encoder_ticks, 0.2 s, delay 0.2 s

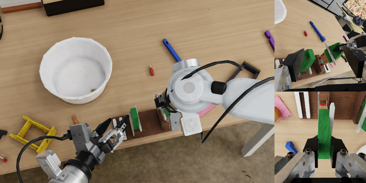R joints 46 57 -78 97 -11 24 -69, 556 -99 130, 35 0 -94, 1 100 0, 16. L joints -25 -21 74 -125 -126 -7 -14, 514 48 192, 69 -64 -34, -32 -69 65, 65. Camera 181 80 1010, 44 -11 -89, -24 -97 0
2574,2695,1166,3156,1917,2326,1263,16,1768,1807,2890,628,616,1973,1889,65

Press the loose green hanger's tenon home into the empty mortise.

2580,2698,1151,3156,1918,2324,1276,0,1768,1807,2890,628,616,1973,1889,66
